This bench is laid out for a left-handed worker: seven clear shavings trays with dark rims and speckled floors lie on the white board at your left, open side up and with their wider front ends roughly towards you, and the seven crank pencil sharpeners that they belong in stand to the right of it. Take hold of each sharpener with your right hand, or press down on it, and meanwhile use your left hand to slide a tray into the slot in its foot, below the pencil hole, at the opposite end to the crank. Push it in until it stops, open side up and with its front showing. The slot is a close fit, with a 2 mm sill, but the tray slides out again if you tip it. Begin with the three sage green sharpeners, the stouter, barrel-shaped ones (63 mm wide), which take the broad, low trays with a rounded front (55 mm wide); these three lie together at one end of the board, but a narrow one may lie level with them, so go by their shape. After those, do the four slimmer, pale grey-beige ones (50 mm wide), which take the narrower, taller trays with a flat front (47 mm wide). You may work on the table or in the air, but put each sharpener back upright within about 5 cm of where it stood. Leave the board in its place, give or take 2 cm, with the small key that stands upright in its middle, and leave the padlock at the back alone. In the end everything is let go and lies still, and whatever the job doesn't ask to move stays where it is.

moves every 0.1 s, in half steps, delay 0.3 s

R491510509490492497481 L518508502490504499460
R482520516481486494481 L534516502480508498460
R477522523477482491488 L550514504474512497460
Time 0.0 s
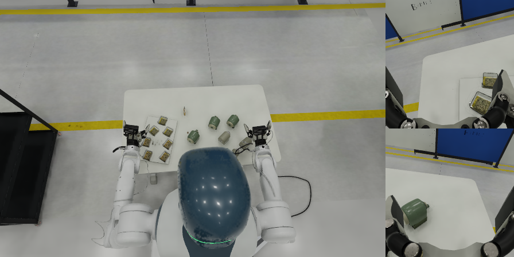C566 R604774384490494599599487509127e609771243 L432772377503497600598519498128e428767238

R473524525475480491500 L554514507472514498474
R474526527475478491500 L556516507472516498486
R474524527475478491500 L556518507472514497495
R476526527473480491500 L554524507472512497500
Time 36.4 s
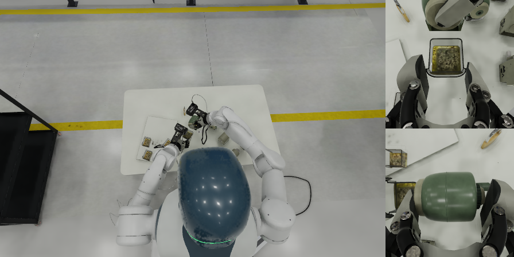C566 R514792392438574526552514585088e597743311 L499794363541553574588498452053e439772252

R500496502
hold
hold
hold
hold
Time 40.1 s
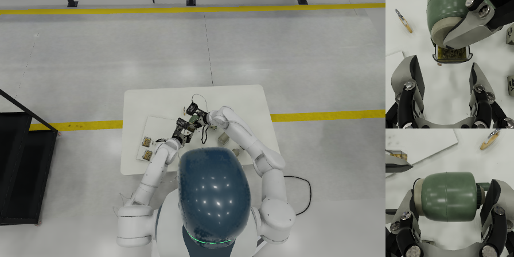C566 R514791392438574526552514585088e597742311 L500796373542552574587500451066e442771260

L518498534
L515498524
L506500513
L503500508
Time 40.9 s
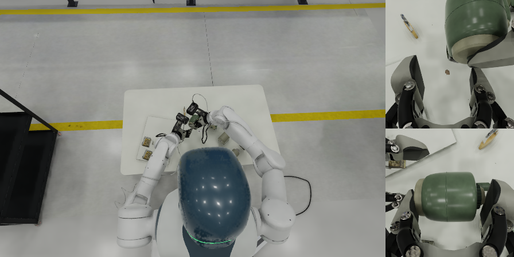C566 R514791393438574526552513584088e597742311 L499798381541553574588500452067e444770266

R503502478504504497490 L463502455
R500502456509506493490 L458504452502500498500
R496522437509504493490 L454508450502502498500
R496538435509506493490 L454510448
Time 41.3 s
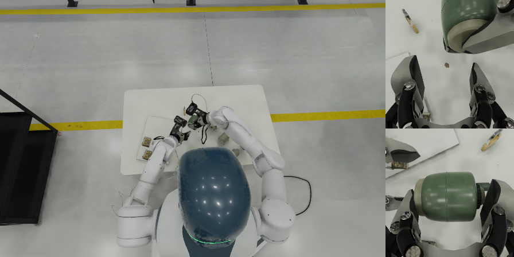C566 R513791392438574527552513584088e597743311 L496797375541552574587500451067e440771261

R500560454505504495490 L452510448500502500500
R498570471 L454508448502502498500
R505578491 L452512450502502498500
R503580494 L454514448
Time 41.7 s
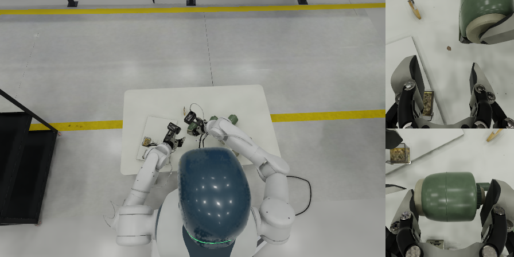C566 R513795382443574535556505583088e603748306 L488798366543551574587499450067e433770250

R502576496 L452518448500502500500
R502572496 L456518448
R502548498e485518488 L454522450500502500500
R502528498e491514491 L456522450
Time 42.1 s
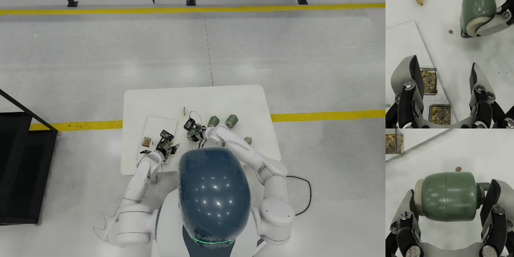C566 R512809379443574535556504583088e602752302 L480800356545549574586499448067e427766239

R500508500500502500521 L456528450
R502502500502502500521 L458528450500502500500
R502500500500502500518 L460530451
R506504501 L456532452
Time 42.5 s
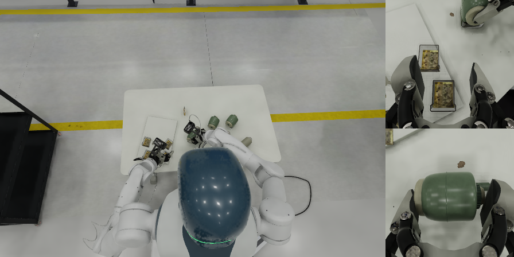C566 R512817379443575535556504583089e599754301 L472804347547548574585498447067e421761229

R506478501 L473522470
R504448500 L487510488
R509428495 L496500500
R518428486
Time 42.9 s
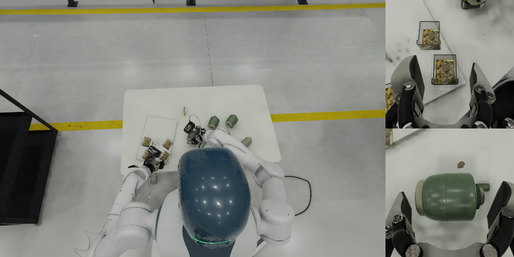C566 R513816379444575535557504582108e600754301 L465809338548548574584498446067e418755222

R518450488
R529472477
R543486459
R553496448
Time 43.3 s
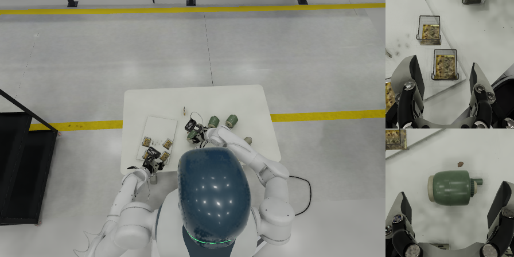C566 R514804377444575535557505582108e605752300 L464809337548548573584498446067e418755221

R553498446
R555500446
R553500448500502500500
R532500468e531502466
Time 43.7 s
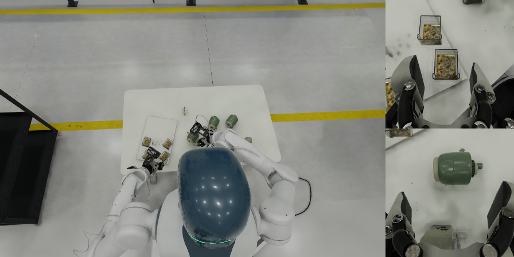C566 R522801369443574535557504582108e614751295 L464809337548548574584498446067e418755221

R528500469e526500469
R530498468
R534500468
R521502480
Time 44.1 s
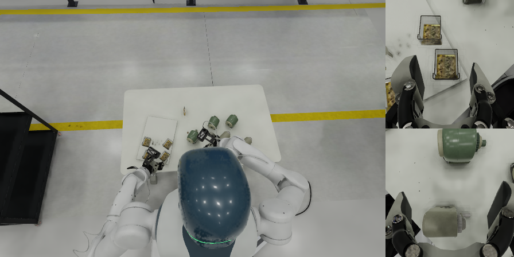C566 R531800361444574536557504582108e623750288 L464809337548548574584498446067e418755221

R516502484
R516500484
R516500484
R514500486500502498500
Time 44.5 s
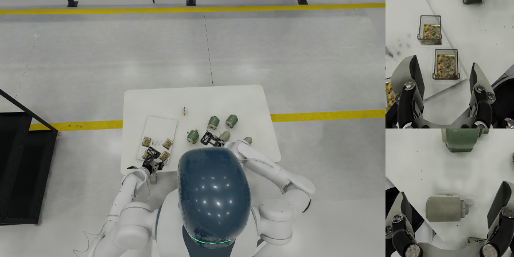C566 R535800356444574536557504582108e628749283 L464809337548548574584498446067e418755221

R512500487
R511500489
R513500490
R511498489
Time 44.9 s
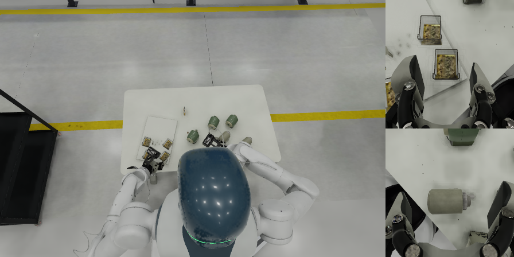C566 R538800353444575536558504582108e631747281 L464809337548548574584498446067e418755221

R507500493
hold
hold
hold
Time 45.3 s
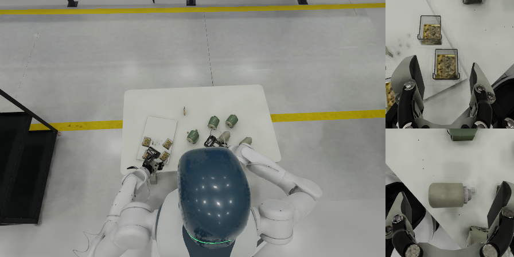C566 R540800351444575536558503581108e633746279 L464809337548548574584498446067e418755221

R502522500 L500514500
R500544502 L500528500
R500566498 L502542500500502500500
R499570496 L504544500
R501560494 L504536500
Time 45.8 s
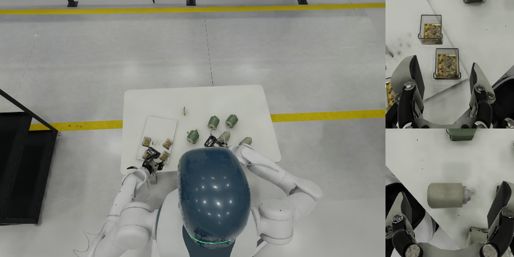C566 R540802352444574537558503581108e633747279 L463811337547548574584499446067e418755222

R501548494 L504526500
R500526498498498500460 L504512502500500498462
R498510498498498500460 L504506500500500498462
R498500500500500500460 L504500500500500498474
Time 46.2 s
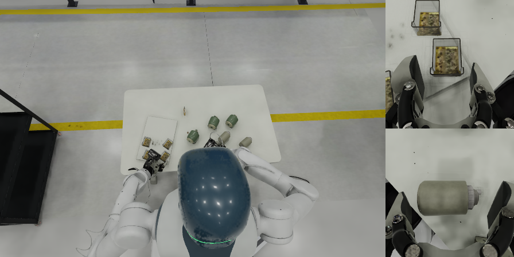C566 R540813352444575537558503581108e631750278 L463818337548548573584499446067e419757223

R500500500500500500460 L504502500498500500482
R498500500500500500460 L504500500498500500482
R498500500500500500460 L504500500500500500482
R500476500 L502474498
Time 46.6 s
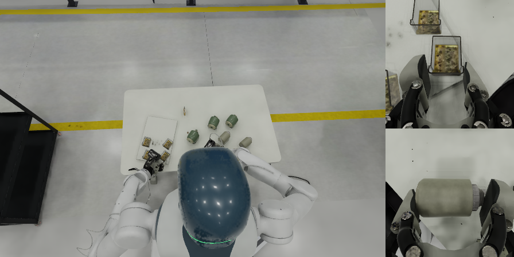C566 R540815351444575536558504582086e630750277 L463819337548548573584499446048e420757224

R500450500 L502448498
R499410506 L512420503
R499390506 L526410503500500502490
R488398517 L544428502498502502490
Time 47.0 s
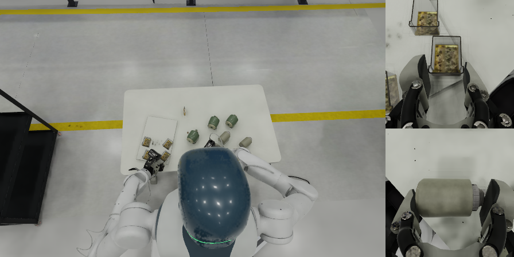C566 R540813351444575535558505582086e631750278 L464817337548548573584498446048e419757223

R479418526502500502490 L552452503
R479446522e481508520 L542474501
R468466530500500504490e468518526 L548474502498500500490
R455482539495500505490 L558474503496500503490
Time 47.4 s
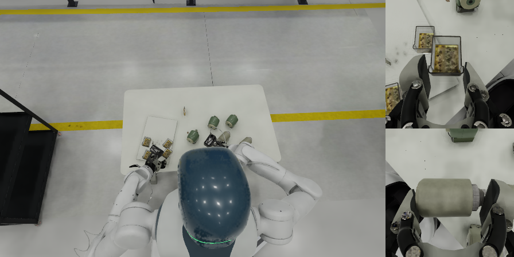C566 R539795352445576535558505581086e632746281 L470803337547550572584499446048e418755222

R446488548495500505490 L574464503
R446494548498500504490 L574466505500500500490
R464498528 L546478502
R469498524498498502490 L541478507500502500490
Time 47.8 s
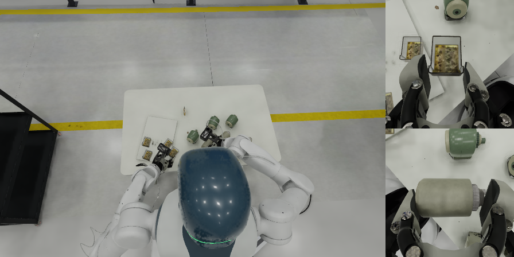C566 R532790358443575533558508581086e626749287 L480799337547553571584499446048e421759224

R468500528496500501490 L539484511
R466498530 L545480512500502500490
R480498518498500502490 L527486507
R484498514 L521490513
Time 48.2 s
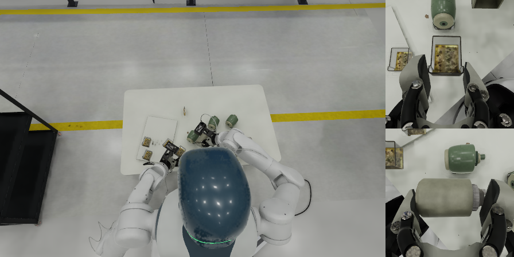C566 R525790364441575532557511581086e618751293 L489795338546554570584499446048e426763228

R484500516498500502490 L518494516
R482498514 L516498516
R486498512 L512500514
R487498510 L511500511
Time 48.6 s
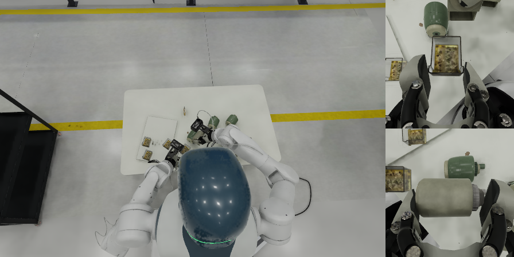C566 R520790368441575530557512581086e613751297 L495793340546554570584499445048e429766232

R487500510500500502490 L511498511
R487500510 L511498511
R489500511 L509500511498498500490
R493498507 L505500507
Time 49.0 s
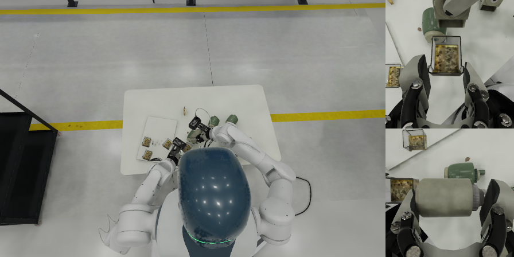C566 R518790370440574530557513581086e610751299 L497793342546554570584499445048e431767235

R498498504 L501498504
hold
hold
hold
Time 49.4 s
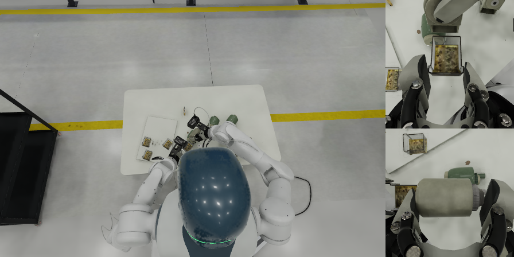C566 R516790372440574530557514581086e608751300 L499793344546555570584498446048e433768237

L501502506502500500490
L504502515506500499490
L510502517
L514502518500500500490
L512496516
L510494515
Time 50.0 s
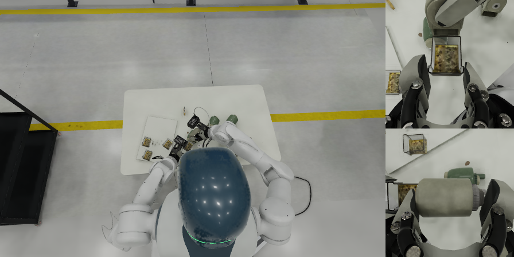C566 R516790372440574530557514581086e608751300 L499793346546553571584499446048e433769238

L507496511
L507498509
L505500509
L507500511
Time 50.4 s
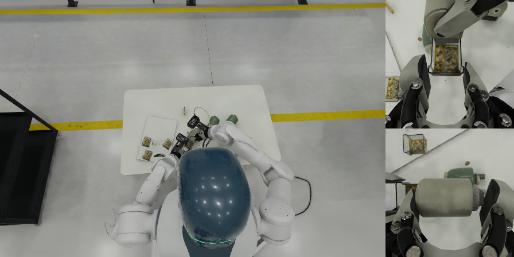C566 R516790372440574530557514581086e608751300 L502793349546553571584499446048e435770241

L509500511498500502490
L509502511
L507500507
hold
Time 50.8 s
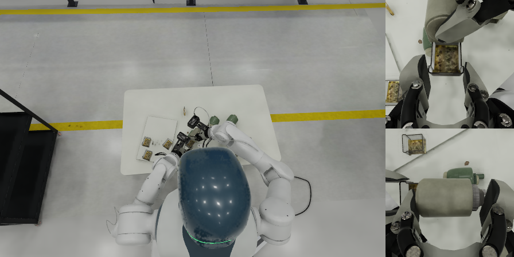C566 R516790372440574530557514581086e608751300 L502793351546554571584499446048e436771243

hold
hold
L503500504
L507500509
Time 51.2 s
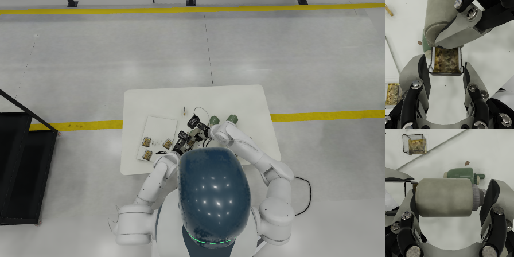C566 R516790372440574530557514581086e608751300 L503793352546554571584499446048e437771245

L509502511
L511502511
L507500509500500500514
L505500505500500500513
L493502489502502498511
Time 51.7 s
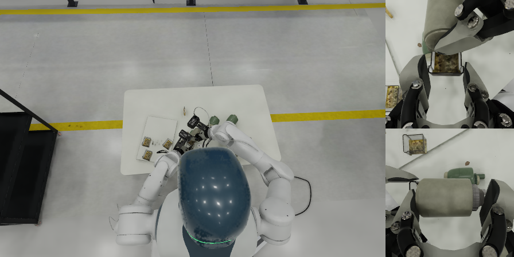C566 R516790372440574530557514581086e608751300 L505793354546554571584499446048e438771246

L483504476506506497500
L466510486
L455514502
L461512519
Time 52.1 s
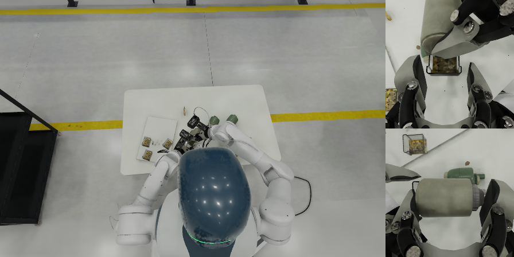C566 R516790372440574530557514581086e608751300 L505793353547552571583499445059e438771246

L471512525
L494506533
L511502542
L520500535
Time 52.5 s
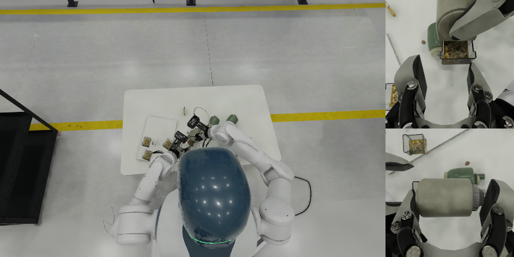C566 R516790372440574530557514581086e608751300 L499796354549552570583499444059e434770244

L517500524
L508500513
R497500496 L505500509
R495498493 L497498496
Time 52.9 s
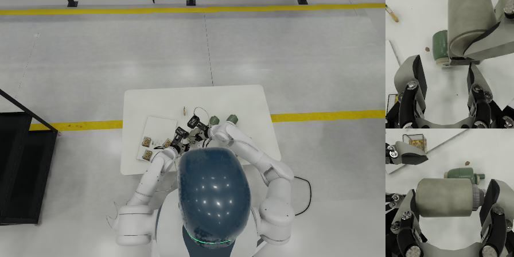C566 R516790372440574530557514581086e608751300 L500797360548552571583499444059e436771250

R493498493 L490498487
R511498479 L479496471
R532500470502498498490 L472494464
R555504465505502495490 L456498468500496500505
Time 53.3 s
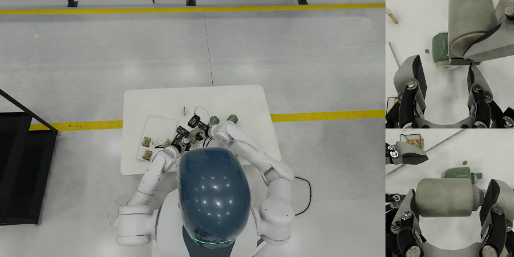C566 R516790372440574531558513581086e609751299 L501797360548552571583499444060e437771250

R559504461505502495490 L444502479500492500505
R560504457505502495490 L436506482502490500500
R560502459505502495490 L436506482502490500500
R560506459507502495490 L434508480500490500500
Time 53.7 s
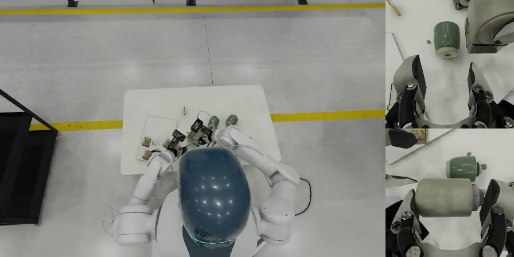C566 R522789366440574531556512582086e615751295 L495796355547551571584499445062e432769243

R561508461506502497490 L434506482500488500500
R555528463504502497490 L434506482500488500500
R548544468 L436506480502490500500
R533562478500500496490 L434508482502492500500
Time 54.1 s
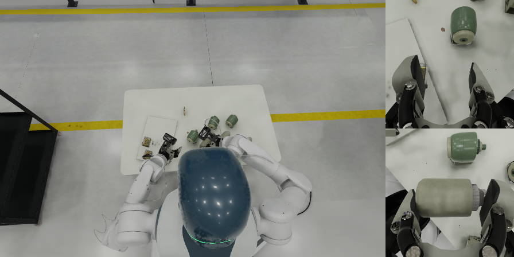C566 R532789357442574534557507582086e626749287 L483797351543550575587499451064e428766235

R519572490 L436510480500492500500
R512576498 L436512482500490500500
R508576499 L438512480500492500500
R506572499e484526486 L436516480500492500500
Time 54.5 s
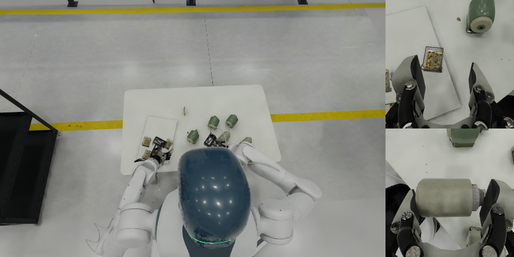C566 R539797352442574536557504582086e632747279 L471799348538549578590499457064e424762228

R506568499e484526486 L434520482500492500500
R504546500 L436524480500492500500
R506526501 L436524482500492502500
R506510503500502498522 L438526480500494502500
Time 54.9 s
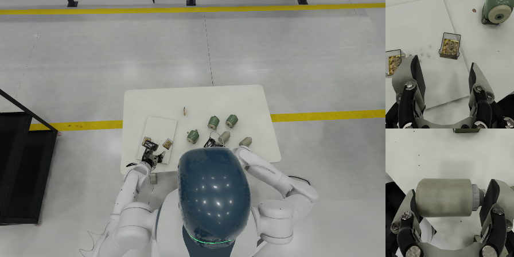C566 R539811351443574535556504582086e630751276 L459801344534548581593498462064e421758222

R506504503500502498522 L438526482500494500500
R506502503500502498519 L438528482498494500500
R506502503 L440526482500494500500
R506482503 L461514489
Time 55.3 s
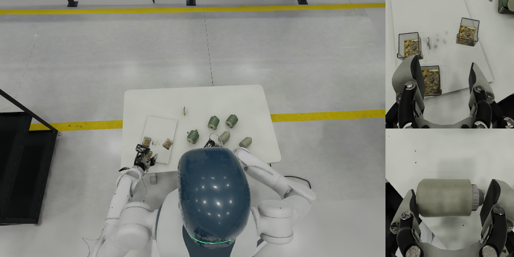C566 R539815351443574535557505582096e629753275 L448805341530548582594499466064e420755218

R506458503 L483506494
R512434503
R522428505
R519450506
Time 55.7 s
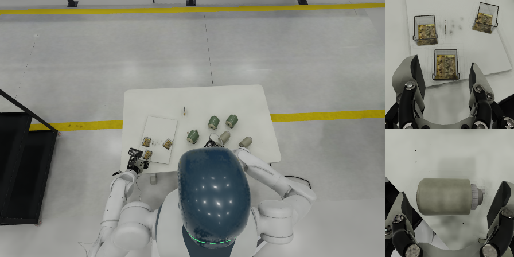C566 R540813351444575535557505582107e630752276 L439810338528548583595498469064e419753215

R535470506502506498493
R552482501500508498493
R566490500500510498495
R569498499500510500500
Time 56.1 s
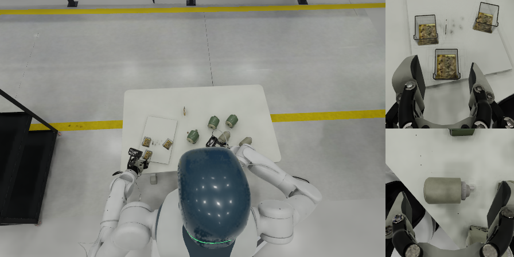C566 R543802351444574536558505581106e634748275 L439810338528548583595498469064e419752215

R571502497500510498500
R571502497500508498500
R542500499
R540502499498504498500
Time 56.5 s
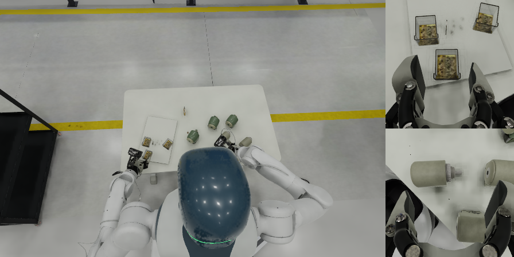C566 R555800351446574540563505578100e640741270 L439809338528548583595498469064e419752215

R540500499500506500500
R544500502500506498500
R527502497
R522500499
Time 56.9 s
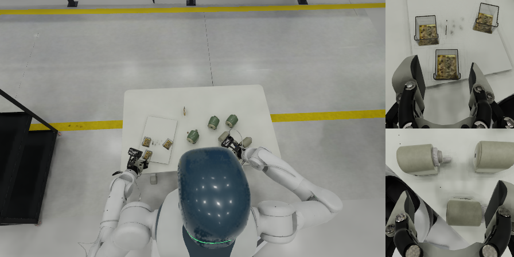C566 R564799350447574541566505575100e644735266 L439809338528548583595498469064e419752215

R522500499500504500500
R524500501
R520502501
R518500500
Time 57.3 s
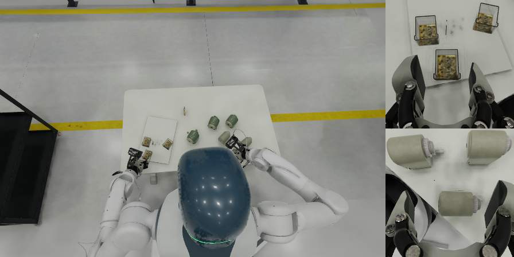C566 R569799350448574542567505574100e647731264 L439809338528548583595498469064e419752215

R520502501500504498500
R520500501
R514500500
R508500501
